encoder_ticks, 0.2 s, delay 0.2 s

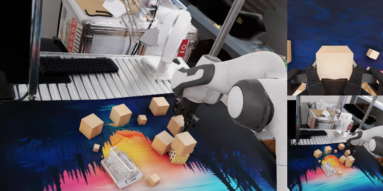R joints -10 47 -10 -87 11 134 11, 671 -225 67, 1 1 -100, -99 -16 -1, 57. Camera -23 490 822, 67 -48 -57, -38 -88 29
1932,2585,1931,1054,2172,3570,2172,57

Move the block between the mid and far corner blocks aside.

1932,2633,1917,1118,2183,3549,2231,17
